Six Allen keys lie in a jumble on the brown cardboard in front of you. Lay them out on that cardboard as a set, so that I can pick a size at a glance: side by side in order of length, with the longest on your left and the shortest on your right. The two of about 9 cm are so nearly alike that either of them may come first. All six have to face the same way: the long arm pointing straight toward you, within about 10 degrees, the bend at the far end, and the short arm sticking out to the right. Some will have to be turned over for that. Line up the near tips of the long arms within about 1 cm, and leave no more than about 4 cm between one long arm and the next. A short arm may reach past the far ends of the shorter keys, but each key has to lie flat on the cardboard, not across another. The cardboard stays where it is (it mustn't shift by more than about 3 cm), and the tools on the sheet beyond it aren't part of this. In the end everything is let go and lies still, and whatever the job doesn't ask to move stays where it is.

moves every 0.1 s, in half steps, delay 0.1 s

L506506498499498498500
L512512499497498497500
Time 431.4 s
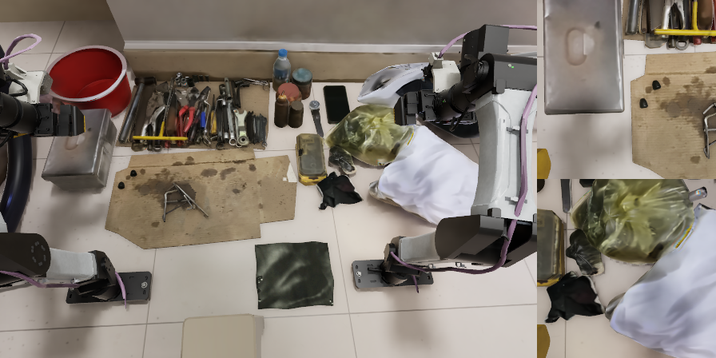C561 R587637369498590545600500506095 L388643360494589545600503508094

L538538496491490488483
L562562491485484481483
L588588486479474477471
L599598483475464478479
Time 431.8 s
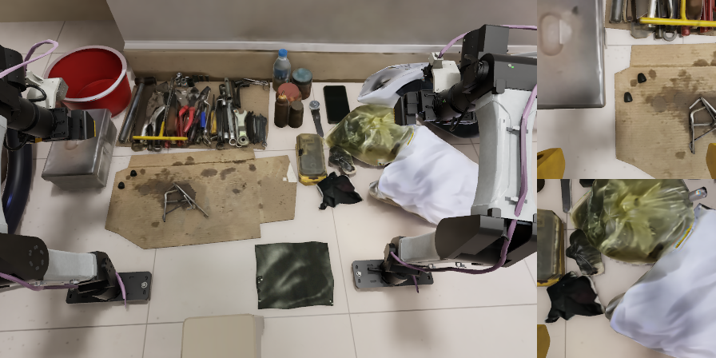C561 R587637369498590545600500506095 L397653359500593537599496510068

L604602486476456482470
L601604489475450486480
L597606492477446492471
L596612495476444496480
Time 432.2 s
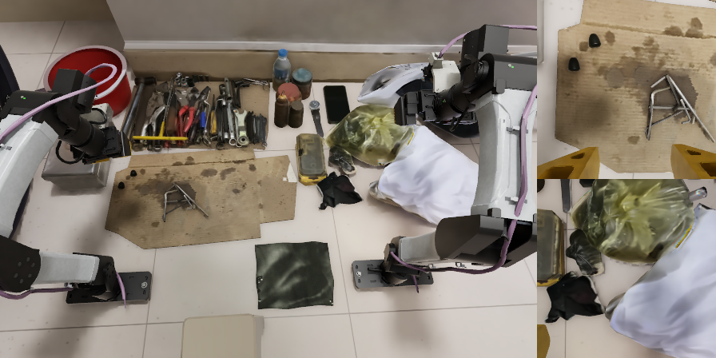C561 R587637369498590545600500506095 L417670356504598522596491525030

L598614494478444502489
L596614495481444505500
L586604495486446510500
L576594496491450513500
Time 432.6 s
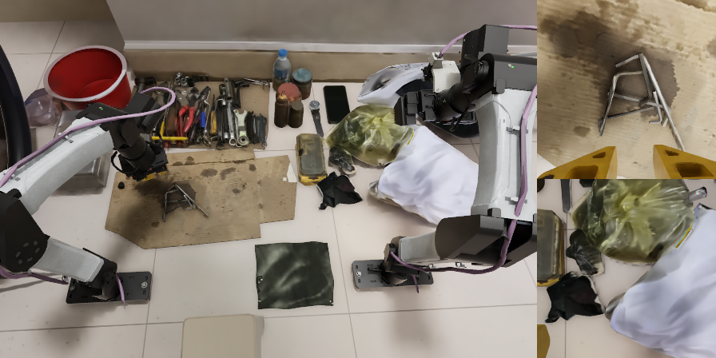C561 R587637369498590545600500506095 L436689354500600509590496544020

L545564498495460512500
L520540499499470511500
L498516499500480508500
L488508495500486508500
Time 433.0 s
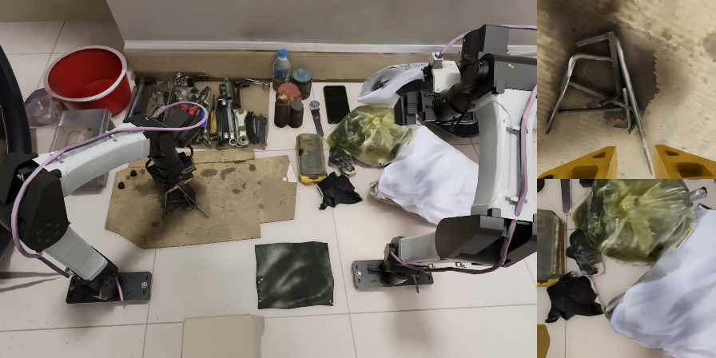C561 R587637369498590545600500506095 L444697355497600508583498556020

L485508492496492509500
L485508490496496509500
L485508490494498510500
L484508488494498510500
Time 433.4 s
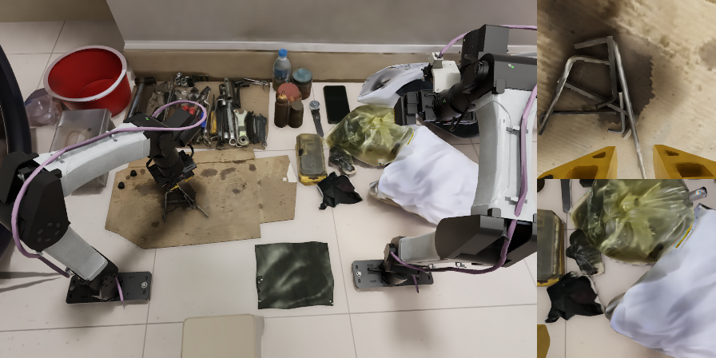C561 R587637369498590545600500506095 L444697356497600509581498559020

L486508487494498510500
L489506489494500508500
L491504490495500505500
L494502493
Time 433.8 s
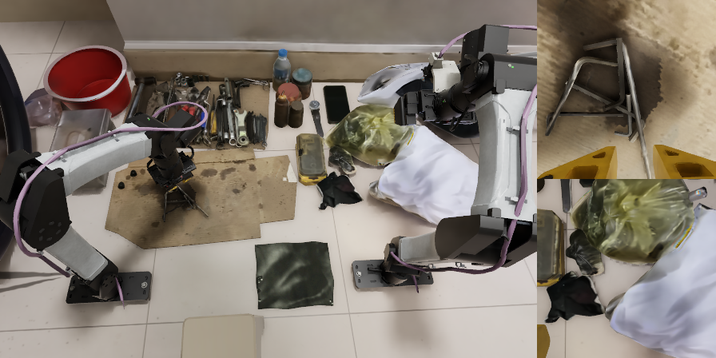C561 R587637369498590545600500506095 L442698355493600507580502559020

L497500497
hold
hold
hold
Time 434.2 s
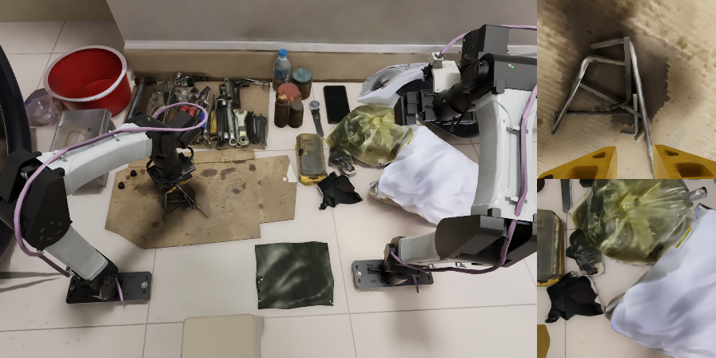C561 R587637369498590545600500506095 L441698354492600506580503559020

hold
L498504507501500498500
L493506512503500497500
L480520541508500492500
L469532569515500488500
L464546580515500486500
L472556580512504484500
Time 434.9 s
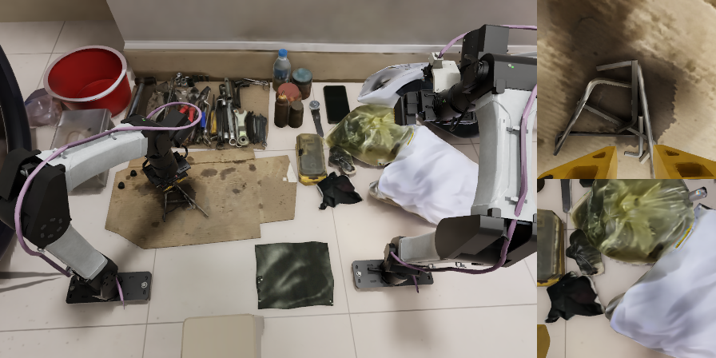C561 R587637369498590545600500506095 L435703360493599508578500562020

L491554558507508488500
L502546539501508489500
L511528524502508491500
L511516516502506491500
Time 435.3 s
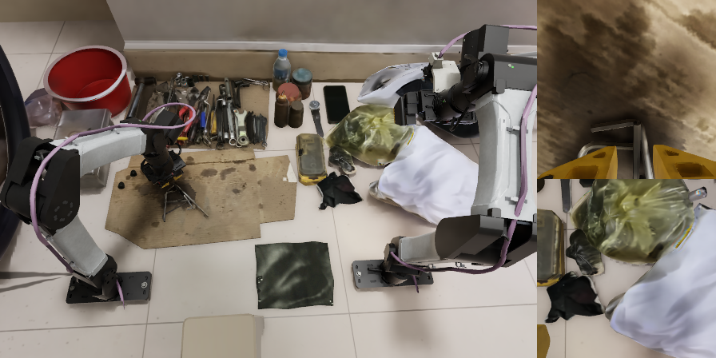C561 R587637369498590545600500506095 L433711365495600507579500561020

L508506514502504493500
L506502513502502493500
L505502511502502493500
L506498513502502493500
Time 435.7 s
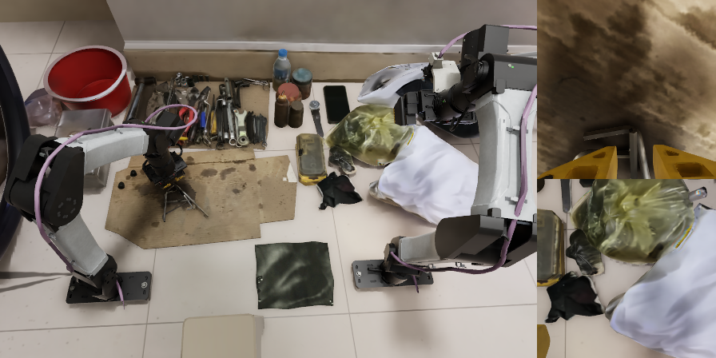C561 R587637369498590545600500506095 L433712365495600507580500560020

L505498511502502493500
L505498511502502493500
L505498511503502495500
L505498509
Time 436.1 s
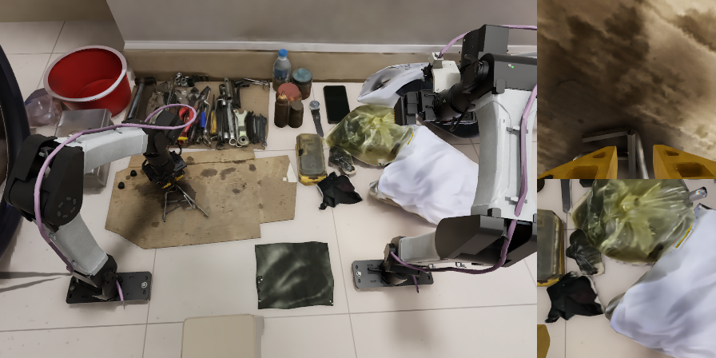C561 R587637369498590545600500506095 L433712366497600507580498560020

L504498507
L504498505
L501498504
L501498504
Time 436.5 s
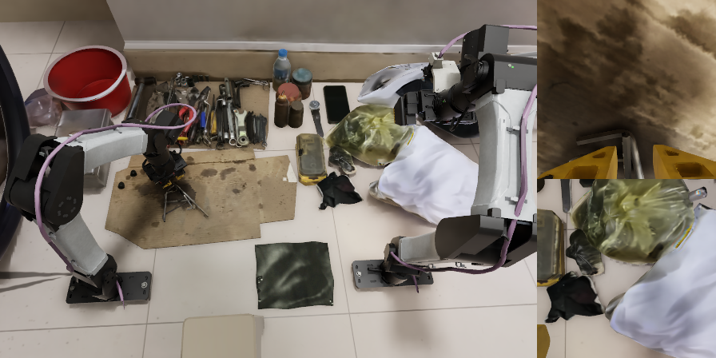C561 R587637369498590545600500506095 L434712366498600508580497559020

L501496504
L501496502
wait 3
L500502500
L498502499
L498508499496498501500
L495514497494498502500
L495520495493498504500
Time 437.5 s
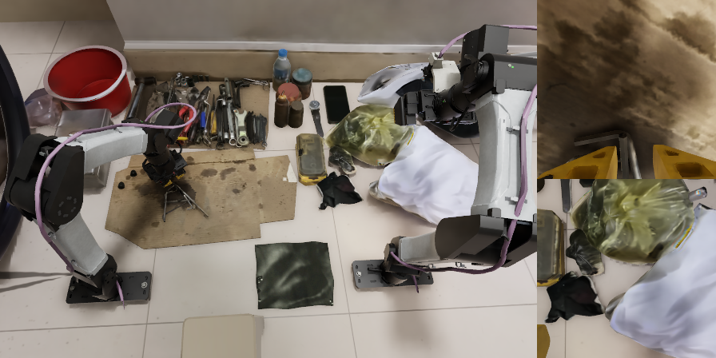C561 R587637369498590545600500506095 L434713367498600507580497560020

L492522494491500505500
L494518493492500502500
L495514495494500502500
L496508495
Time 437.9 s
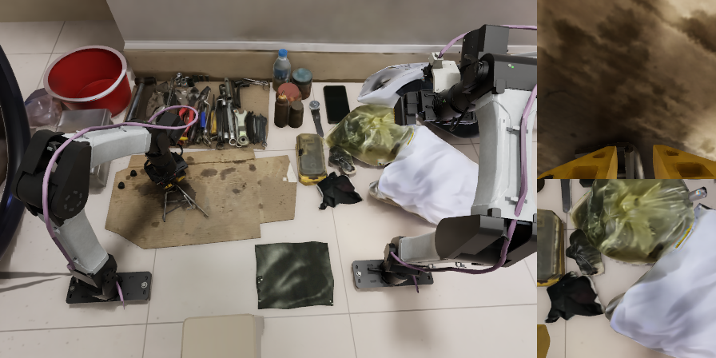C561 R587637369498590545600500506095 L433716366496600504580500560020

L498506494
L499504496
L499504496
L499504496
L498504494
L499504496
L499504496
L499504496
L499502496
hold
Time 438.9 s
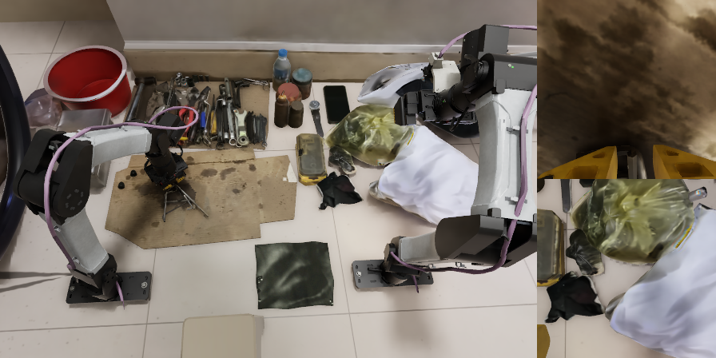C561 R587638369498590545600500506095 L433716366496600503580501560020

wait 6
L499504496
L499508498
L499504498
L501500502
L501498504500500500486
L501498504500500500486
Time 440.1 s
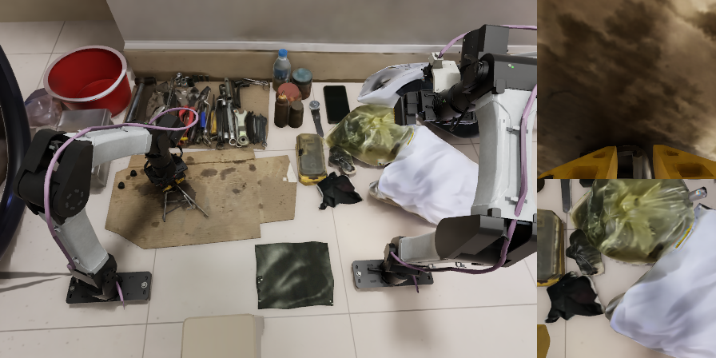C561 R587637369498590545600500506095 L432717365496600502580502560011

L501498504500500500494
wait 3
L502490506504500499500
L505480509508500498500
L509452516517502493500
L511424524526502491500
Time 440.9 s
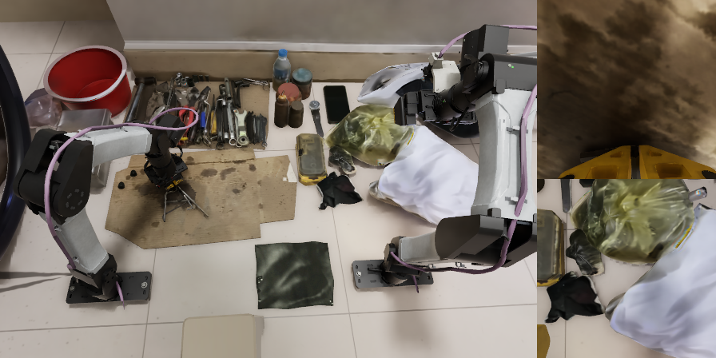C561 R587638369498590545600500506095 L432716365496600502580502560004

L524418520529518492500
L535430513524536496500
L551458498512564505500
L567478488505588511500
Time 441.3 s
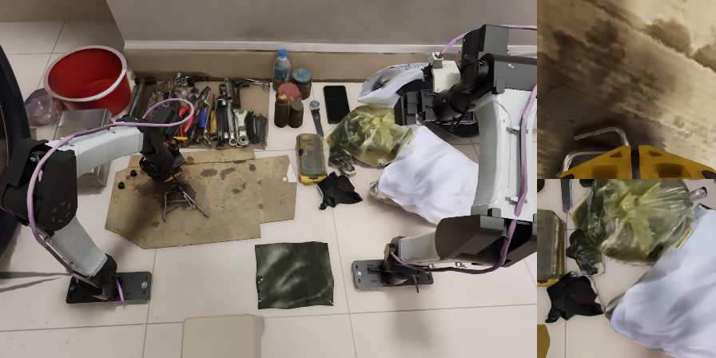C561 R587638369498590545600500506095 L436707367500599512587494549004

L576484483502606516500
L578492481501614518500
L577496479499618521500
L575496478499620521500
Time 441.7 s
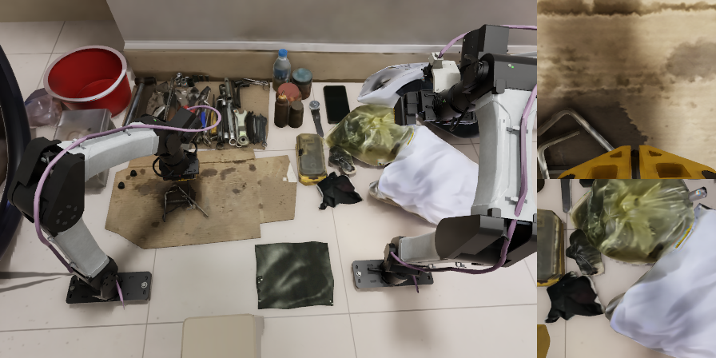C561 R587638369498590545600500506095 L449706362500599511600500497004

L575494479501620518500
L573496480501622518500
L573496480501622518500
L573496480499622519500
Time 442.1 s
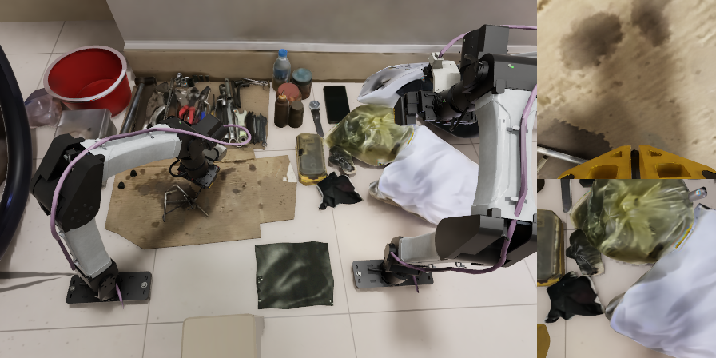C561 R587638369498590545600500506095 L461707357499600509580507441004

L573496478498624517500
L573496478498624517500
L572496474498624517500
L574496474498624517500
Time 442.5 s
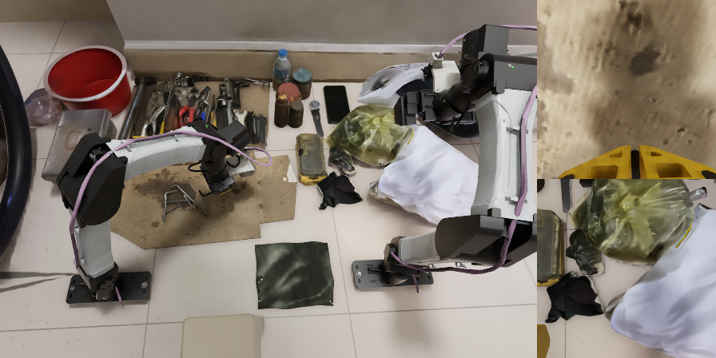C561 R587638369498590545600500506095 L472707353497600509532509406004

L574496474496624516500
L574496474496624516500
L571498472494624516500
L570498468494624516500
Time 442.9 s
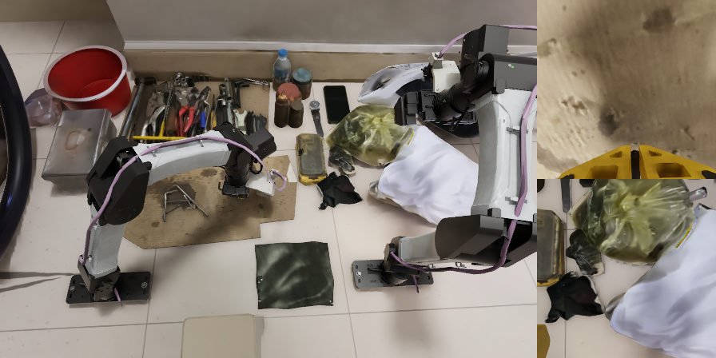C561 R587638369498590545600500506095 L484707350496600509472507404004

L570498466492626517500
L568498467492626517500
L566498468490626517500
L563500466490624517500
